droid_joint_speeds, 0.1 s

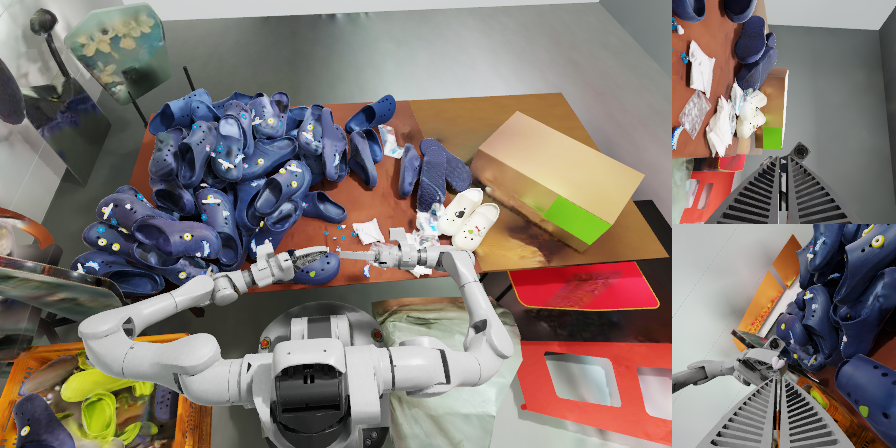R joints -66 -55 -8 -92 72 -51 68, 423 -101 244, 11 99 -1, 57 -7 -82, 4. L joints 8 78 102 -122 -147 17 -25, 437 -33 253, 35 -94 -6, 9 -3 100, 5. Camera -146 -40 1298, 55 -4 -84, -7 -100 -1

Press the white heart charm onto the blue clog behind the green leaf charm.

[-0.01, -0.01, 0.01, -0.01, 0.00, 0.01, -0.01, 0.96, 0.02, -0.01, 0.00, 0.02, 0.01, 0.00, -0.02, 0.99]
